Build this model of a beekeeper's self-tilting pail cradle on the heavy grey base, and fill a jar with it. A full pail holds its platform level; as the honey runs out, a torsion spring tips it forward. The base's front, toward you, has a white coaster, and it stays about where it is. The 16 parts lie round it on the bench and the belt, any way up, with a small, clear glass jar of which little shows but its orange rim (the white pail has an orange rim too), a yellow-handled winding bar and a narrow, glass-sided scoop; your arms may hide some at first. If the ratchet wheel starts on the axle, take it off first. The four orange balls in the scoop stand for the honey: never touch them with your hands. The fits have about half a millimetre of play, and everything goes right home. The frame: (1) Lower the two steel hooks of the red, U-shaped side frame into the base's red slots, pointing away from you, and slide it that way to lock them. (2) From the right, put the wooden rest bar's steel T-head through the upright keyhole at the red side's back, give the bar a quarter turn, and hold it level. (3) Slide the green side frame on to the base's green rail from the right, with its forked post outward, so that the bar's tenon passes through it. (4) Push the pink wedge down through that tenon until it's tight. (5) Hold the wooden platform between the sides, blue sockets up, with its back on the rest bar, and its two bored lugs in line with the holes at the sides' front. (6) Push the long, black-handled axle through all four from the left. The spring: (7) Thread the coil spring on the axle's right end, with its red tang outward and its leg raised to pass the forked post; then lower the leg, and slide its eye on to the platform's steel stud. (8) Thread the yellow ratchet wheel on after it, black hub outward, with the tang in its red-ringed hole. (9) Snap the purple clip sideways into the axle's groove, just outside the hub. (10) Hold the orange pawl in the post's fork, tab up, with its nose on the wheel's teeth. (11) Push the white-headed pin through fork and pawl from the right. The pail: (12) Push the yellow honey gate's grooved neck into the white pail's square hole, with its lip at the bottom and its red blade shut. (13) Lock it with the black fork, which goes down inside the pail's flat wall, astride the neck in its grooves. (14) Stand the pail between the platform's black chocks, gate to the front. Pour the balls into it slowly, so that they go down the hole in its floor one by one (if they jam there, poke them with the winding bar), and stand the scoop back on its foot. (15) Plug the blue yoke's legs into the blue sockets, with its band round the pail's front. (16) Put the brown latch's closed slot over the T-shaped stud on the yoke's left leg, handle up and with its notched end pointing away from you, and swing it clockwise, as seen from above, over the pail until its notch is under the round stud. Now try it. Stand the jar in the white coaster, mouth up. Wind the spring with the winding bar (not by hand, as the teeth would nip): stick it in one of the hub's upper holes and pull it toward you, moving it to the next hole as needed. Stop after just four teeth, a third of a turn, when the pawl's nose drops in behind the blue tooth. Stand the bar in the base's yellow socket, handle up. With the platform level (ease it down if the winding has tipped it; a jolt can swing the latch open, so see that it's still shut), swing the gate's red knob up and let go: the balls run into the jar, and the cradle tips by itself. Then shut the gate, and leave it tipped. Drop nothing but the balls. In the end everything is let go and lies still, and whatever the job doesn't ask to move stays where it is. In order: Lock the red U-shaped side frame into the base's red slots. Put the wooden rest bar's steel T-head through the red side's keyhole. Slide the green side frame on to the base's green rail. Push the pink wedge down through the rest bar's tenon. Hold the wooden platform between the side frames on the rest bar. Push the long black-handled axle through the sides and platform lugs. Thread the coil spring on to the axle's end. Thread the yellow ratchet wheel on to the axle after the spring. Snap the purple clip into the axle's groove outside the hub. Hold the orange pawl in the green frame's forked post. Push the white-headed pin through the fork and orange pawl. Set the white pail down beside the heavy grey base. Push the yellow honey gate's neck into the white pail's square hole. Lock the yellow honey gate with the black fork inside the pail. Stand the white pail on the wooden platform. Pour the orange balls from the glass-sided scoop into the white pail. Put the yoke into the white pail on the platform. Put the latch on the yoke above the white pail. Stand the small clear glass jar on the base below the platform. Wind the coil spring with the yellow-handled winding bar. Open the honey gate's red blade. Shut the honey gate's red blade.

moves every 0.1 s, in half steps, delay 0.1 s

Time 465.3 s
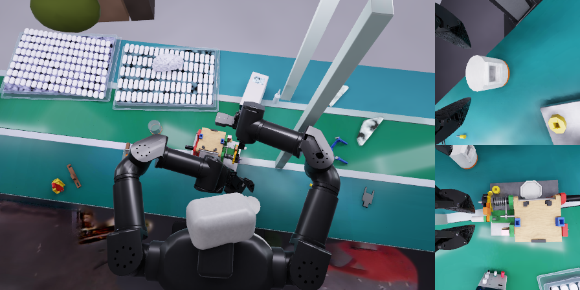C570 R525807363498600500525500597022e574710311 L531825298541586470558501582093e433725317

hold
L505510496
L509520492
L512528490
L507522492
L507522492
L509524492e507532492
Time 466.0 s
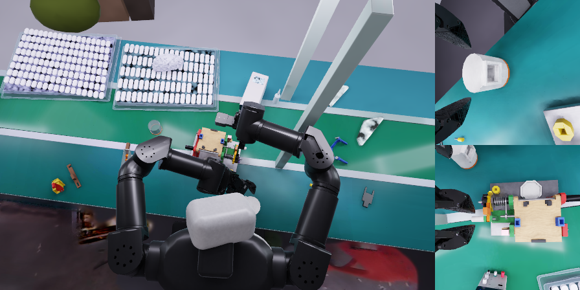C570 R525807363498600500525500597022e574710311 L534829296541586470558501582093e435728316

L512528490e508538491
L511520491500500500500
L509518492
L508520494
L507522492
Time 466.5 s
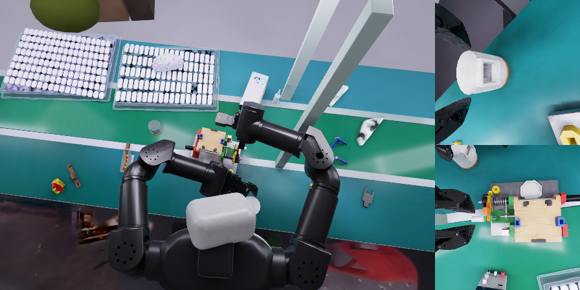C570 R525807363498600500525500597022e574710311 L536834295541586470558500581093e438733315

L507520492e502530490
L506516495e498530488
L506512495
L504512499
L503508497
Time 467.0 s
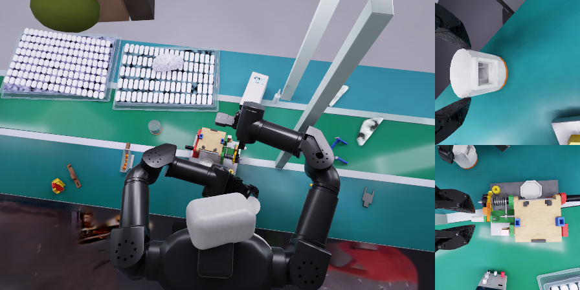C570 R525807363498600500525500597022e574710311 L538838293541586470558500581093e439738313

L502504499500500500460
L500502500500500500460e496510495
L500502500500500500460e496510495
L499502498500500500460
L497502500500500500460
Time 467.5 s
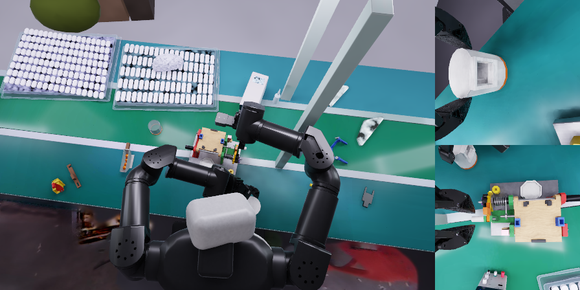C570 R525807363498600500525500597022e574710311 L538839293541586470558500581087e439740312

L497502500500500500460
L497490500
L497478500
L501468502
L503466503
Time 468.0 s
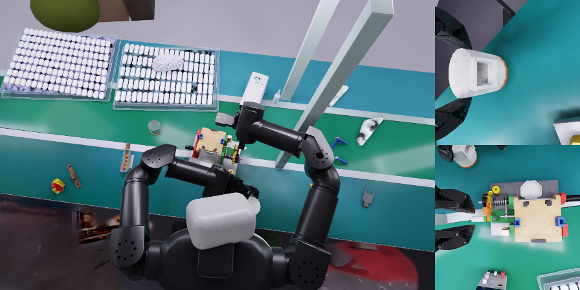C570 R525807363498600500525500597022e574710311 L538837293540586470559501581087e438739313

L501476502
L500488503e492506496
L498496501e493510495
hold
hold
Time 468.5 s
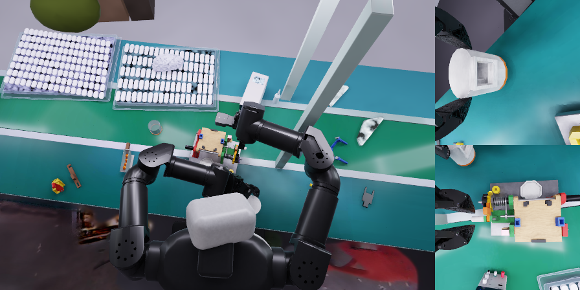C570 R525807363498600500525500597022e574710311 L538833293541586470559500581087e437738313

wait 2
L496498501498498501490e494500499
L483494504491490502490e483498498
L466490509483480504490e465496498
L451484516475470507490e448496496
L441472519471464508490e437494492
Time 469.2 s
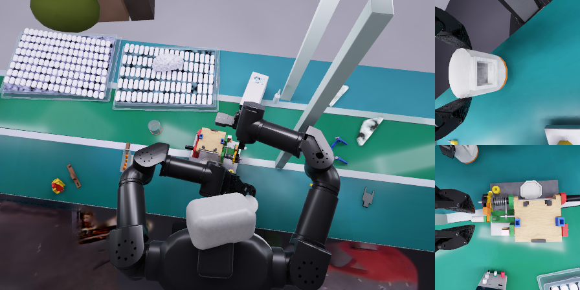C570 R525807363498600500525500597022e574710311 L533831293541584466550510586087e431738312

L436462516466460509490e426490488
L432454514462456507490e419488483
L432444511458456506490e413486478
L431434510457456504490e412484471
L439426508460458501490e414482467
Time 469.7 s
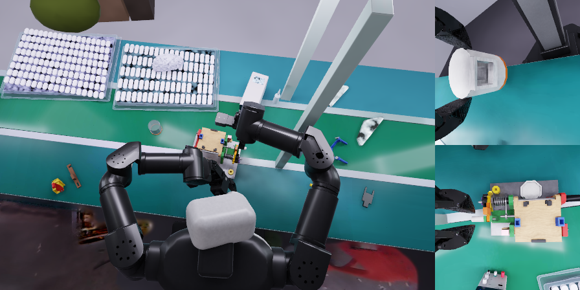C570 R525807363498600500525500597022e574710311 L515818295552572454512548587087e411735308

L445422506463462499490e421482463
L453422505465466498490e429482463
L460426504469470497490e439482462
L467436504476476496490e451484468
L476450502482484497490e463488473
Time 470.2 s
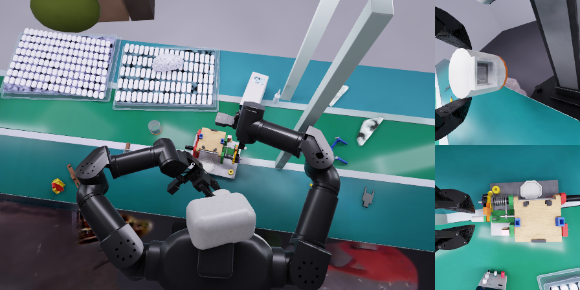C570 R525807363498600500525500597022e574710311 L504801295565557451492570571087e395731300

L484470503490490498490e480492485
L496486501e492496493
hold
hold
hold
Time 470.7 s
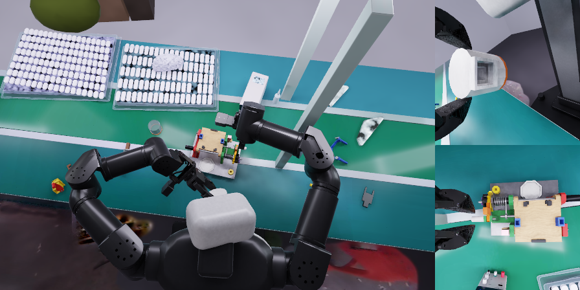C570 R525807363498600500525500597022e574710311 L502795295569553452488575566087e390730296

hold
L498498501494498499490e499502498
L493494498480488498490e490508488
L483490498464474493490e477514472
L471488508448462490490e465518456
L460488524440452489490e460520447
L448490544436444488490e457518437
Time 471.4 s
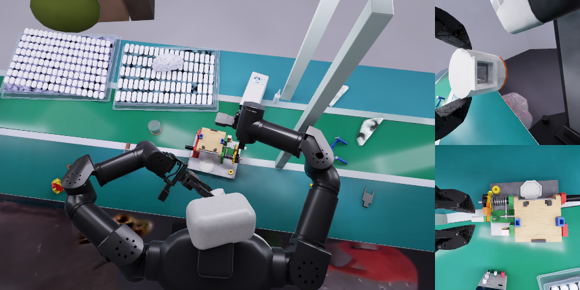C570 R525807363498600500525500597022e574710311 L499791296582534454484591538087e386732290

L432492568435436486490e456512433
L414502588439432485490e457504432
L397512596446432487490e462498433
L388524591454436491490e467494440
L388526578465444495490e473490447
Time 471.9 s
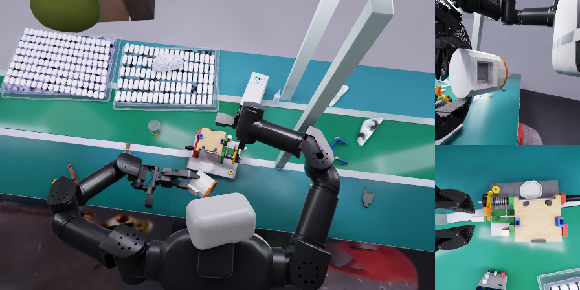C570 R525807363498600500525500597022e574710311 L477789318600504502496597474087e375733274

L404524560476458496490e481490461
L435516534486474499490e490494478
L473508514494490499490e495498491
L494502502
hold
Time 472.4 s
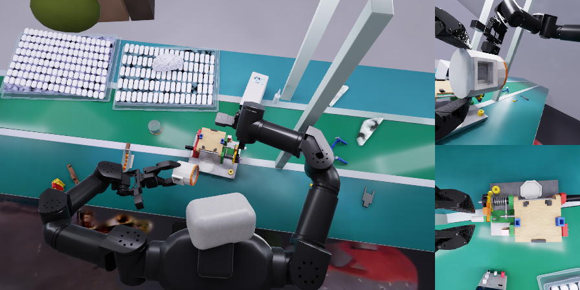C570 R525807363498600500525500597022e575710311 L464792327597504522504593464087e372732267

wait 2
R501500502503498500500e509502498
R506502508510496502500e522506492
R513500516517492505500e541512487
R517494525523488507500e558518479
R518484532532486508500e569520470
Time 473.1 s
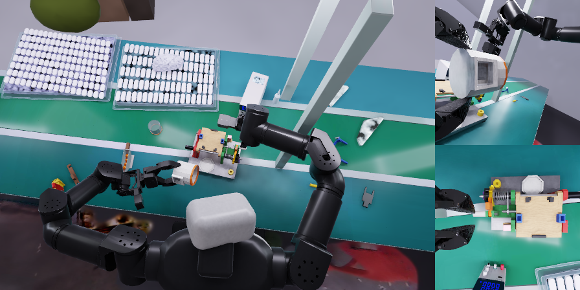C570 R529806367496599512521489597022e583712308 L464792326597504522504593464087e372732268

R517470537540486509500e579522461
R516450539547486511500e586524451
R516428539553486511500e590522440
R516406533557488513500e588518431
R516386523558490512500e583514425
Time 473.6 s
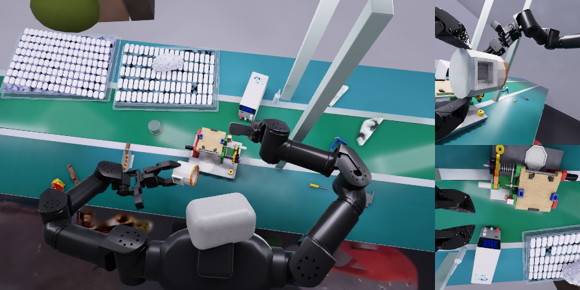C570 R534791379485583553513448585022e602717295 L464792326597504522504593464087e372732268

R517372512559490509500e574510422
R512368498556490509500e563504426
R511374486549492507500e551500430
R506388479542494504500e540498442
R501412479531496503500e526498456
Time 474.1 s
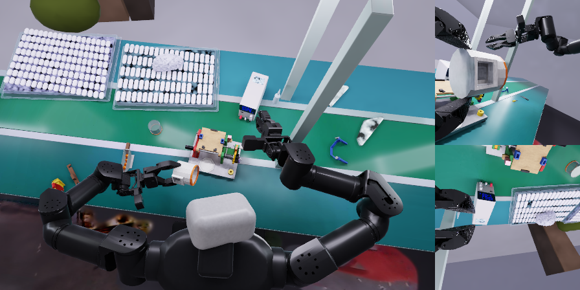C570 R539762380477552582512417555022e617718279 L464792326597504522504593464087e372732268

R499450483517496502500e517498473
R499478493508498501500e507498487
R499494498
R496500498
R496500498
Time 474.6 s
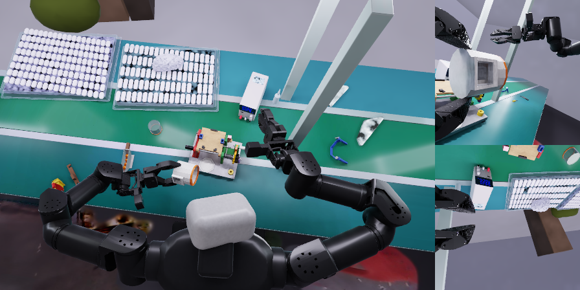C570 R539753378475541588513412545022e620718274 L464792326597504522504593464087e372732268

R496500498
R496500498
hold
R491512495496498501500e498502501
R471546483485492507500e497512503
R441590465470486517500e494528502
R422624445458482524500e490542503
R400640421450478533500e488554502
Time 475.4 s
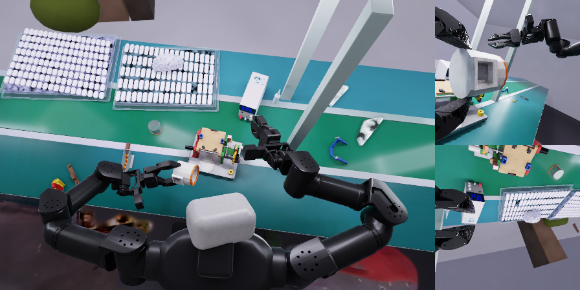C570 R530765372465551578515420559022e619722274 L464792326597504522504593464087e372732268

R387640398442478542500e486564496
R382624382437480549500e482572491
R381594378437482556500e481576482
R387564383438488560500e481578474
R407536401442496562500e480576465
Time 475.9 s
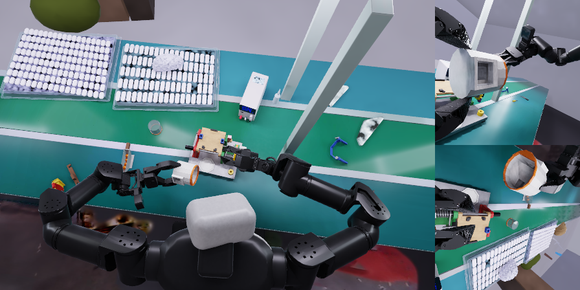C570 R499792343427557537524470593022e616737272 L464792326597504522504593464087e372732268

R426510424449502561500e482572458
R451500449454508558500e481564454
R472494471462512551500e482554455
R491496489470514542500e484544459
R500498497478512530500e488532466
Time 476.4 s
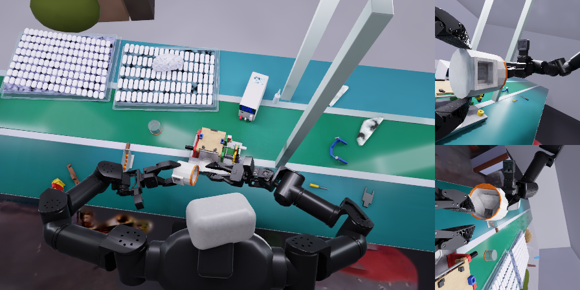C570 R483791328406524523528522593022e612753263 L464792326597504522504593464087e372732268

R504502502487508516500e494518479
R503502503495504507500e497508493
R501500504
hold
hold
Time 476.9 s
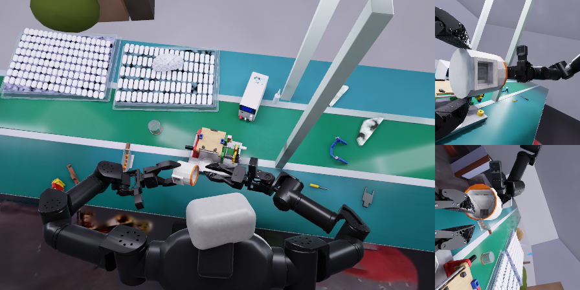C570 R484791328405515526530533590022e610757259 L464792326597504522504593464087e372732268

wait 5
R494502502500500500494
R485502504500502500494
R482502507500502500495
R484502505
R489502506
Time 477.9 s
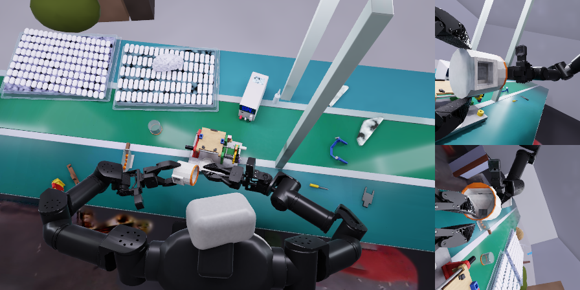C570 R481792329405514527530533589017e608758259 L464792326597504522504593464087e372732268

R490502503
R488502504
R488504504
R491502505
R494504505
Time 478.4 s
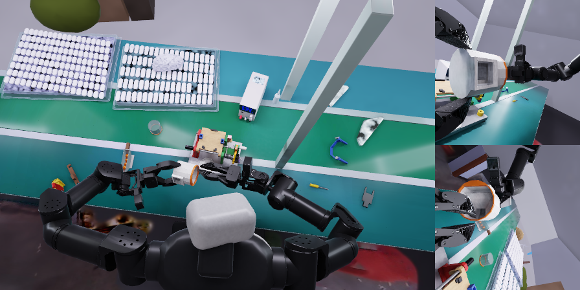C570 R478792330405514527530534589017e606760261 L464792326597504522504593464087e372732268

R494502505
R493502503
R493502503
R493502503
R493504503
